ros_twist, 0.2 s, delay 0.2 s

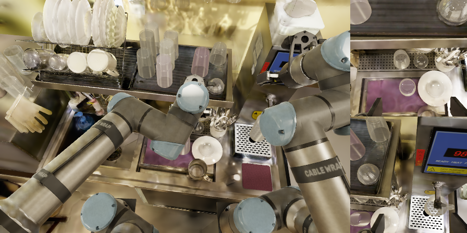R 376 -306 552, 49 0 -87, 0 -100 0, 88. L 335 -41 413, 42 -4 -90, -10 -99 0, 88. Camera -100 5 1090, 53 1 -85, 4 -100 1

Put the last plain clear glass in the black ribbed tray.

right_twist: {linear: {x: 0.000, y: 0.000, z: 0.000}, angular: {x: 0.00, y: 0.00, z: 0.00}}
right_gripper: {position: 0.088}
left_twist: {linear: {x: 0.002, y: 0.000, z: -0.001}, angular: {x: 0.00, y: 0.00, z: 0.00}}
left_gripper: {position: 0.088}
